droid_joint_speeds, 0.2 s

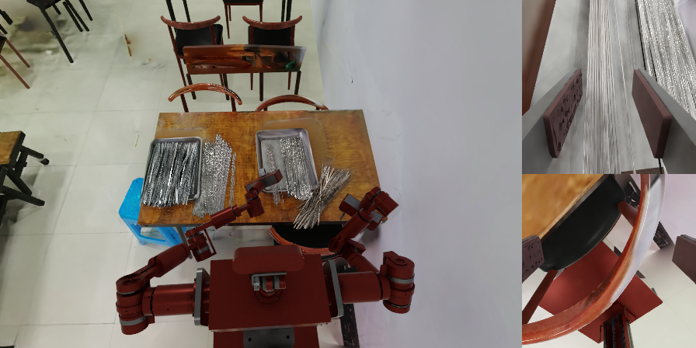R joints 135 -100 -60 -112 -48 141 -14, 309 -407 67, -3 0 -100, -68 -73 2, 94. L joints -127 -114 156 -53 12 53 -95, 599 -72 57, 69 -35 -64, 5 -85 53, 35. Camera -113 23 1287, 50 -3 -87, -6 -100 0

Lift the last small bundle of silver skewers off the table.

[0.00, 0.00, 0.00, 0.00, 0.00, 0.00, 0.00, 0.01, 0.00, 0.00, 0.00, 0.00, 0.00, 0.00, 0.00, 0.65]
